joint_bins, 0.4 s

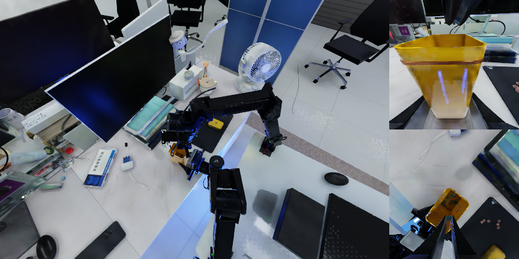R joints 43 120 117 -65 -1 0, 358 32 143, 23 25 -94, 69 -72 -2, 10. L joints -59 127 44 71 -65 -12, 342 42 38, 98 12 -15, 12 -99 0, 58. Camera 153 222 735, 29 -44 -85, -83 -55 0

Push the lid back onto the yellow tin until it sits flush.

129 128 127 129 129 130 63 128 126 128 124 128 126 51
